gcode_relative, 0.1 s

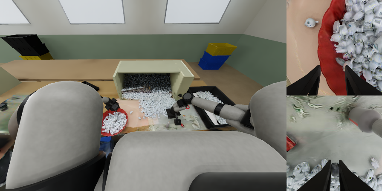R 403 -170 43, -2 9 -100, -9 99 9, 11. L 462 285 86, 0 -42 -91, -77 57 -27, 34. Base. Camera 60 59 678, 69 0 -72, 0 -100 0

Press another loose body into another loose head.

T1 G91 G1 X0.0 Y-0.1 Z18.7 A0.5 B-0.7 C1.3 S0.0
T2 G91 G1 X-3.9 Y-8.9 Z-0.2 A1.1 B1.0 C0.6 S34.2
